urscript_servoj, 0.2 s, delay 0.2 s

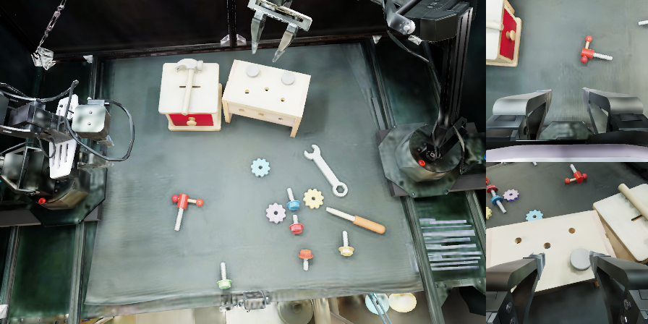R joints -53 32 -21 50 100 -112, 252 -71 193, -69 42 -59, 52 85 0, 47. L joints -2 -50 43 1 72 -3, 1 278 231, -1 -42 -91, -100 0 1, 36. Camera -244 20 825, 33 -2 -94, -8 -100 0
servoj([-0.9325, 0.5573, -0.3714, 0.8778, 1.7410, -1.9517]) # right
rq_move(66) # right
servoj([-0.0389, -0.8664, 0.7419, 0.0235, 1.2564, -0.0478]) # left
rq_move(111) # left

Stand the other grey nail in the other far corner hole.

servoj([-0.9455, 0.5234, -0.3485, 0.8740, 1.7544, -1.9519]) # right
rq_move(62) # right
rq_move(108) # left
